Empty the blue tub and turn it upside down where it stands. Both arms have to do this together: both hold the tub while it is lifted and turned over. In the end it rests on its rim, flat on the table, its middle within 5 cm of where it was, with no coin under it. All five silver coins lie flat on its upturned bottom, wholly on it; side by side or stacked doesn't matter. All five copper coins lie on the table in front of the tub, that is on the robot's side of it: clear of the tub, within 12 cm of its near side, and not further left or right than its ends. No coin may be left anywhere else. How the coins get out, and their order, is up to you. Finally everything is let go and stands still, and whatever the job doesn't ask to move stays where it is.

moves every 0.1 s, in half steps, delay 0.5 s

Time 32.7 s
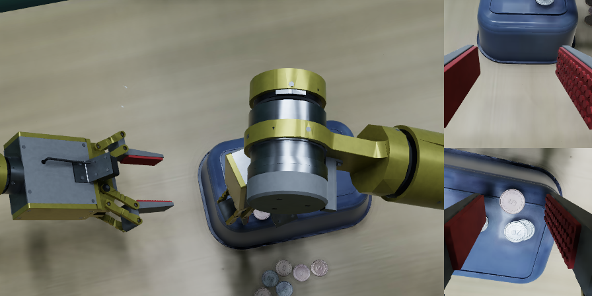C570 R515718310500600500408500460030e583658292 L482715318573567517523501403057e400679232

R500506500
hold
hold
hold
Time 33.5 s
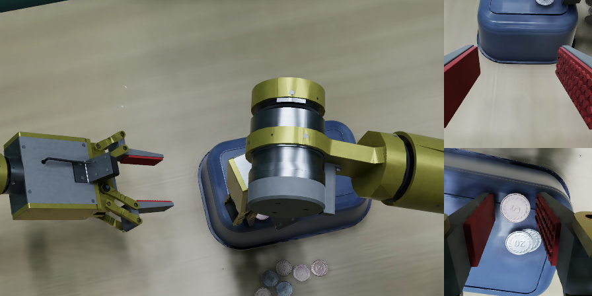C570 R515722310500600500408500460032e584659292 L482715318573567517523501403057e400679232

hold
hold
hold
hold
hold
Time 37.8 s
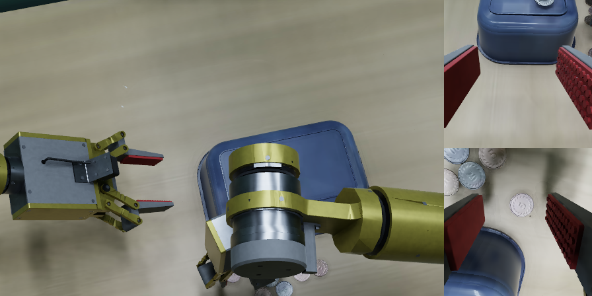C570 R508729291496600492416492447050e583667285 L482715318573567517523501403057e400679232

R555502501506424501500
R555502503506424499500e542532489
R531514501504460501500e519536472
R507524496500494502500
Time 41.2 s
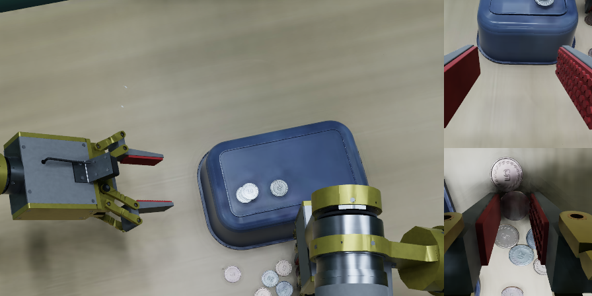C570 R530737291501600500507500400023e595681277 L482715318573567517523501403057e400679232

hold
hold
hold
R512510474492500498495
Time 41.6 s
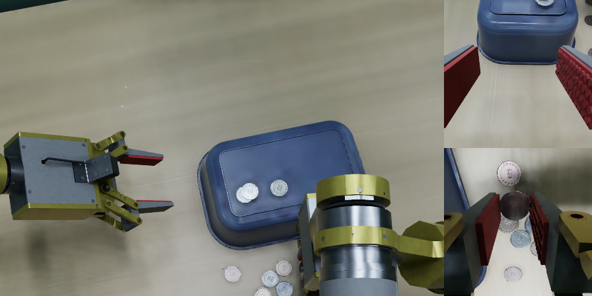C570 R530730292501600501507500400023e593680276 L482715318573567517523501403057e400679232

R527518447485500494495
R521536454489500495495
R511550472495500497506
R509534488
R505514497
R500504500500500500514
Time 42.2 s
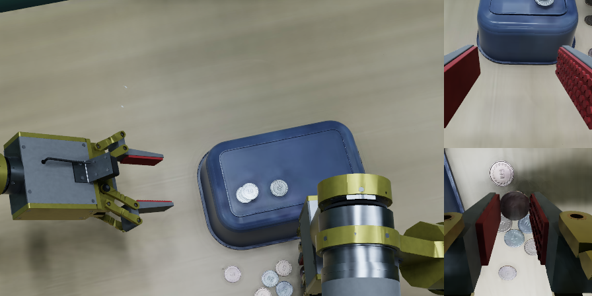C570 R532731286503600495507495400023e593681275 L482715318573567517523501403057e400679232

R500500500500500500510
R500500500500500500507
hold
hold
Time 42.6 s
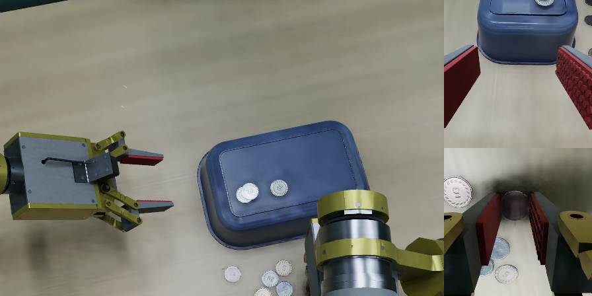C570 R534738282504600492506492401023e595684272 L482715318573567517523501403057e400679232

hold
hold
hold
hold
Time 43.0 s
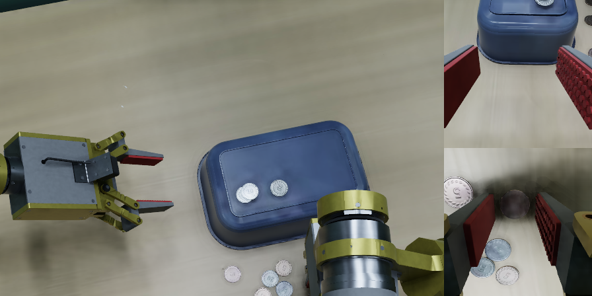C570 R534738282504600492506492401032e595683272 L482715318573567517523501403057e400679232

hold
R494468501502506500519
R489436502502514500519
R472452506505546503515
R463484508510574502500
R462498503508580502500
R460500503508580502500
R477510501506544501500
R496520501502506500500
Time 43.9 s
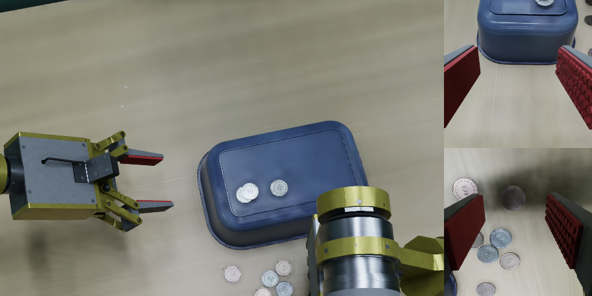C570 R531730284502600495488495401050e590682270 L482715318573567517523501403057e400679232

R502520500e515500514
R502514500e512498517
R501504502
hold
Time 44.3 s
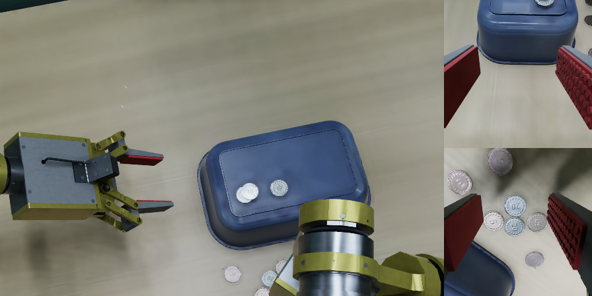C570 R524730285499600500441500419050e586682266 L482715318573567517523501403057e400679232

hold
hold
R500512500500502500483
R502522500500502500483
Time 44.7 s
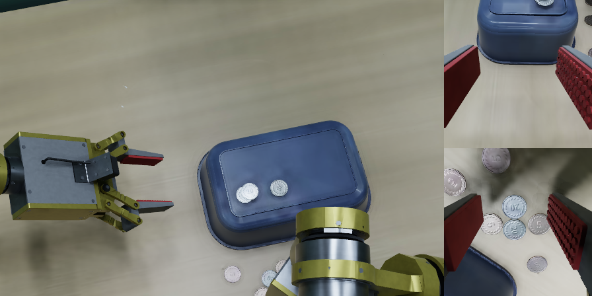C570 R524733285500600500441499419050e588683267 L482715318573567517523501403057e400679232

R504524501500500498488
R502520500
R500516500
R500512500
R500508498
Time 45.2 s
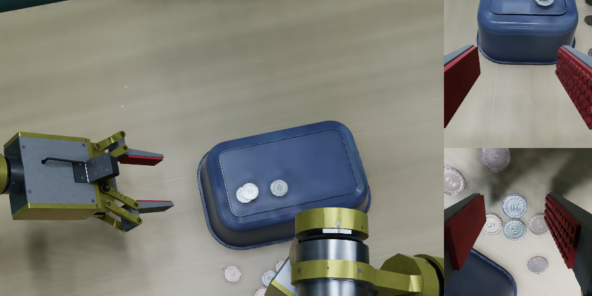C570 R524735285499600500441499420030e588683268 L482715318573567517523501403057e400679232

R500504498
R500502500500500500489
R502502500500500500489
R500500500500500500491
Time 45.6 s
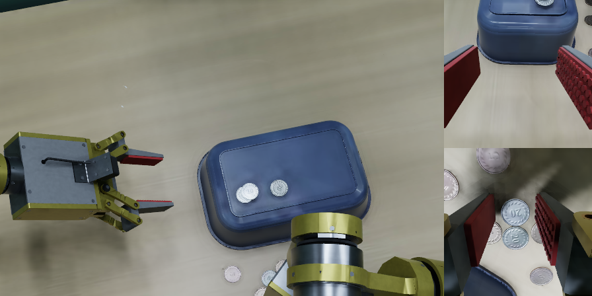C570 R524739285500600500440500420032e589684267 L482715318573567517523501403057e400679232

hold
hold
hold
hold
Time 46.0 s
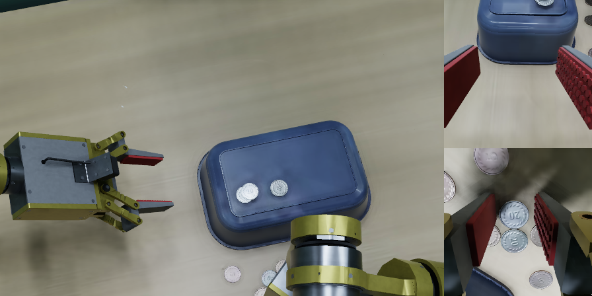C570 R524739285500600500441500419023e590684267 L482715318573567517523501403057e400679232

hold
R502494500
R502486500
R500474500
R498464500
R498460500
R498462500e492486517
R498478501e498490516
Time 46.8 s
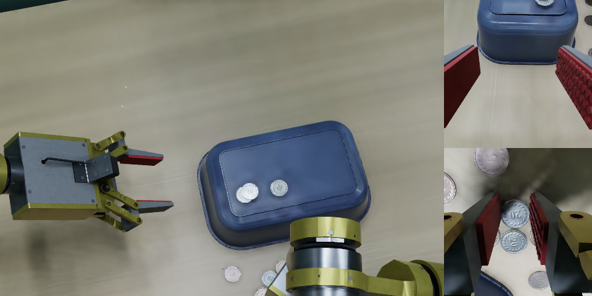C570 R525739285501600500441501419023e589683267 L482715318573567517523501403057e400679232

R499494504
hold
hold
hold
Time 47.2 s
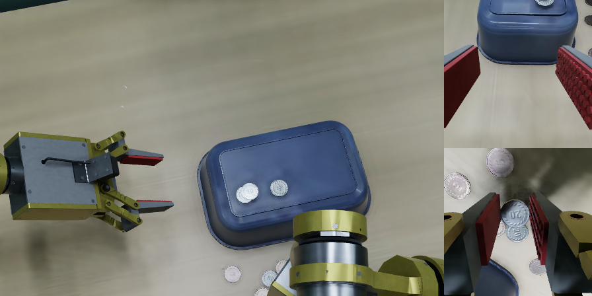C570 R525731285501600500440500420023e587682268 L482715318573567517523501403057e400679232

R505478522502500500495
R510458545506500499495
R514444571511500498495
R518438588511500498506
R521462603513500499500e520462564
R524486610517500498500e535468562
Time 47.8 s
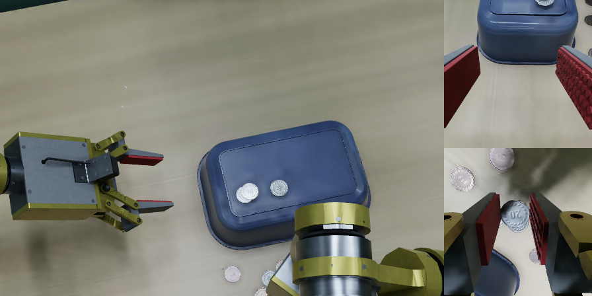C570 R525728286501600500441501419023e586679272 L482715318573567517523501403057e400679232

R524508590513500497500
R518522564509502498500
R511518531
R504510509
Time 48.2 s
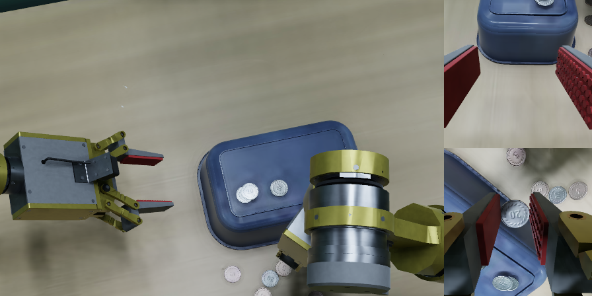C570 R528718304501600509441508420023e587674280 L482715318573567517523501403057e400679232

R500504502500498500514
R500500500500500500510
R500500500500500500508
hold
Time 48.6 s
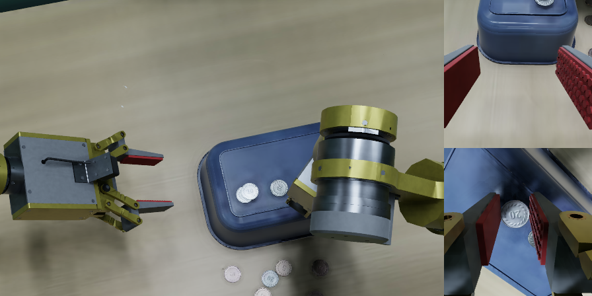C570 R533720318503599516441514421023e592671287 L482715318573567517523501403057e400679232

hold
hold
hold
hold
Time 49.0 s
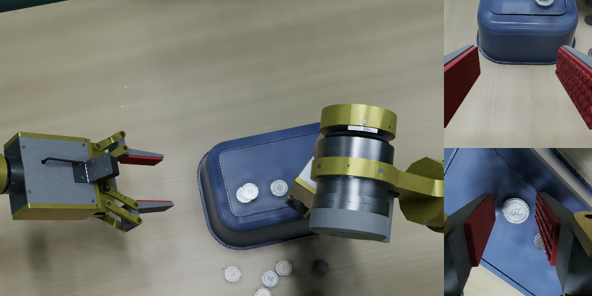C570 R532721318503599516441514420032e593671287 L482715318573567517523501403057e400679232

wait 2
R493484486498484500519
R487470474496468499519
R479480458493448496514
R472494446491430496500
R470498442491426496500
R470500442491428496500
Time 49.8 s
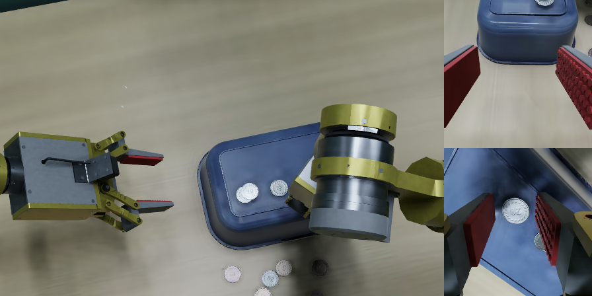C570 R532720317503599515445514418037e593670288 L482715318573567517523501403057e400679232

R472514442491428496500
R472528442491428496500e485506486
R475554447493434496500e487520474
R475576447493442496500
